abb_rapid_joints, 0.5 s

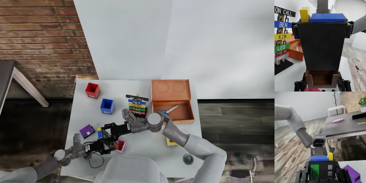R joints 44 34 -65 -106 59 18 38, 272 148 232, -23 97 -10, 95 20 -25, 56. L joints -9 79 66 -110 -67 -40 -42, 253 116 130, 26 -96 6, -94 -24 26, 63. Camera 15 -21 1214, 45 1 -89, 2 -100 0
T_ROB_R: MoveAbsJ [43.6,33.8,-65.0,-106.2,59.3,17.6,38.1], vmax, fine, tool0;
T_ROB_R: g_MoveTo 55.9;
T_ROB_L: MoveAbsJ [-8.5,78.8,66.1,-110.0,-66.7,-39.7,-42.1], vmax, fine, tool0;
T_ROB_L: g_MoveTo 63.5;

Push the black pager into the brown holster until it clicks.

T_ROB_R: MoveAbsJ [43.4,34.3,-65.5,-105.4,58.6,16.9,39.5], vmax, fine, tool0;
T_ROB_R: g_MoveTo 14.4;
T_ROB_L: g_MoveTo 22.6;
